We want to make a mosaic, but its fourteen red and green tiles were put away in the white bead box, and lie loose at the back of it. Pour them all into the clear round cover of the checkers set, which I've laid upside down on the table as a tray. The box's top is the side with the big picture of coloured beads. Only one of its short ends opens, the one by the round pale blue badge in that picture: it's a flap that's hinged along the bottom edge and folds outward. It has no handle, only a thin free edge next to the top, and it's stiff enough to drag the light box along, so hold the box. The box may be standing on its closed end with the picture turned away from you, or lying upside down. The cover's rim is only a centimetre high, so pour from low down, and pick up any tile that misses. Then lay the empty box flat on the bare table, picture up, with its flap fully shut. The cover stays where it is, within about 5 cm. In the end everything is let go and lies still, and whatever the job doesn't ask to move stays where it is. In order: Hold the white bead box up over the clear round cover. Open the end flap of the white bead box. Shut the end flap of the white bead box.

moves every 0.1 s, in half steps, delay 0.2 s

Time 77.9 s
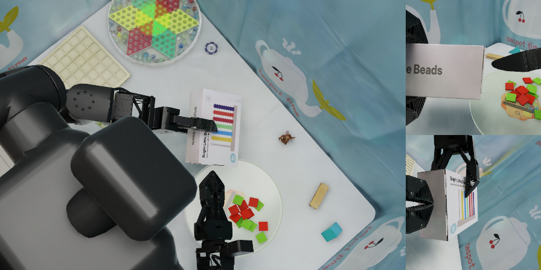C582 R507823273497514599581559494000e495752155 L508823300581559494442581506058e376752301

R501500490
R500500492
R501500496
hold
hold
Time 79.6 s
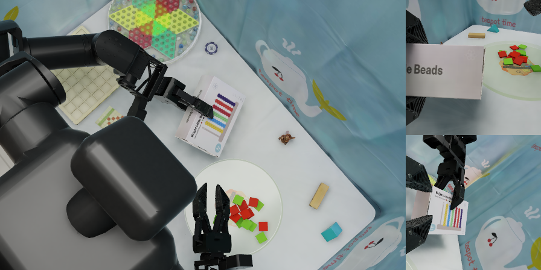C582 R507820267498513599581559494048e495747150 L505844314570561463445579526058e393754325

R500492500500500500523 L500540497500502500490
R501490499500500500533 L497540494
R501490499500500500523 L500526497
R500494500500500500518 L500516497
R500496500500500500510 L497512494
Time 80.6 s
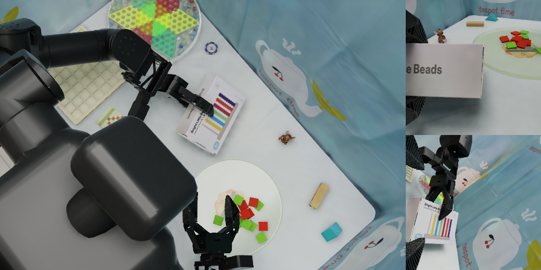C582 R507817266498513599581559494095e495746148 L506852316569561462445579528058e401757327

L497506494
L497506494
L497506494
L496506496
L496506496
L496506496499502501506
L496506496
L496506496
L496504496
L496504496
L494502497501500501514
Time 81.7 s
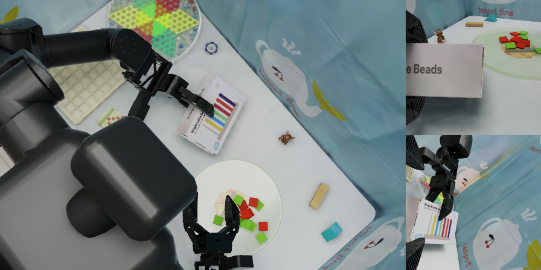C582 R507817266498513599581559494095e495746148 L506852316569561462445579528058e401757327

L493500499501500501514
L482486508500500500515
L477470522499500499509
L469476531499500499505
L467486530
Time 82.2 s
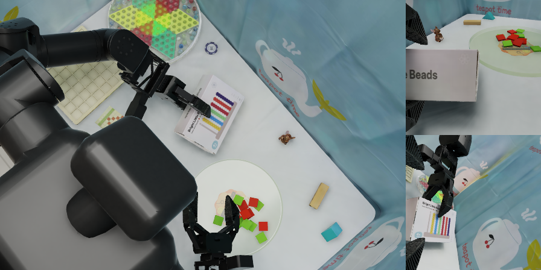C582 R507817266498513599581559494095e495746148 L502851316568562461444578528073e399756327

L468508525
L470524524
L477532519
L487532518
L492526514
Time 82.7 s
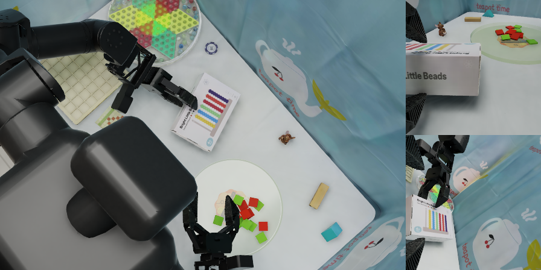C582 R507817266498513599581559494095e495746148 L493855321568562461444578528075e397754329

L492518517
L488506519
L482500522
L470482530501498499506
L460468531501498499506
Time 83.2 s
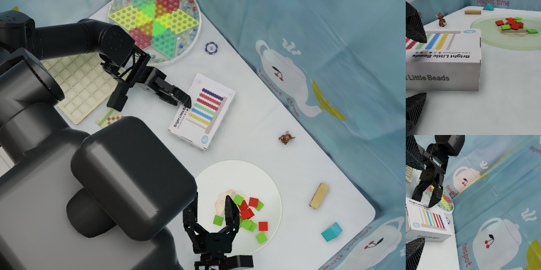C582 R507817266498513599581559494095e495746148 L489860324568562461445579528075e397753330

L469446528501498499514
L477432522501500499511
L482430516501500499508
L488452510
L495460506500500497506
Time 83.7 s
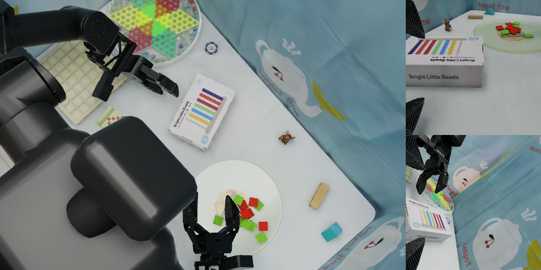C582 R507817266498513599581559494095e495746148 L481848329568563462444578528089e389746333

L499460507500500497505
L498460511
L500466508
L500472506
L502476507
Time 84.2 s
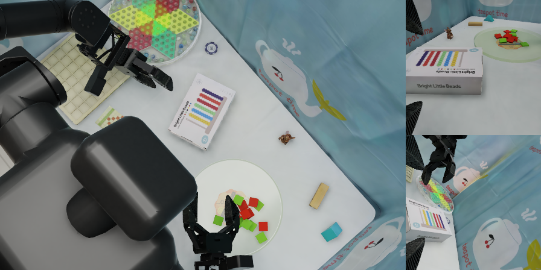C582 R507817266498513599581559494095e495746148 L479840330568562461444578528094e384739335

L502478507
L505478507
L505482507
L503484506
L503482506
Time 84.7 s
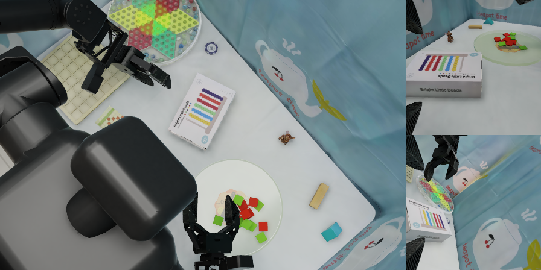C582 R507817266498513599581559494095e495746148 L478837330568562461444578528094e382736336

L506484505
L506490505
L506492505
L506492505
L506492505
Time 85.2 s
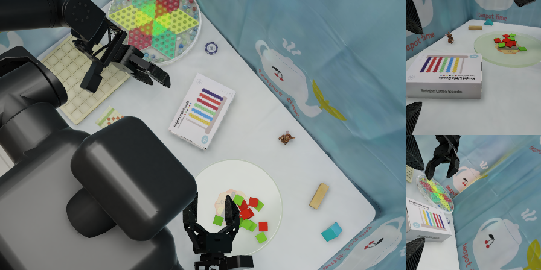C582 R507817266498513599581559494095e495746148 L478835331568562462444578528094e381735337

L506492505
L504494504
L503496503
hold
hold
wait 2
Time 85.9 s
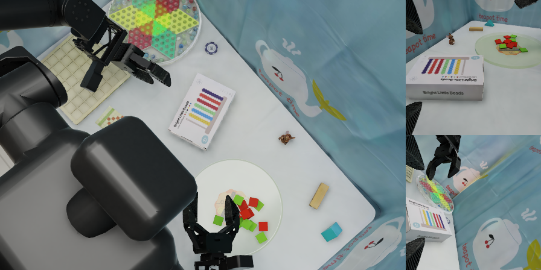C582 R507817266498513599581559494095e495746148 L478835331569562462445579528094e381735337

hold
hold
hold
hold
hold
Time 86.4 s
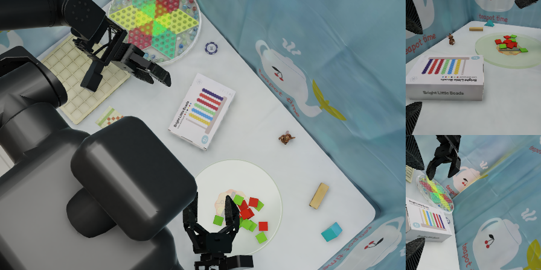C582 R507817266498513599581559494095e495746148 L478835331569562462445579528094e381735337

hold
hold
hold
hold
hold
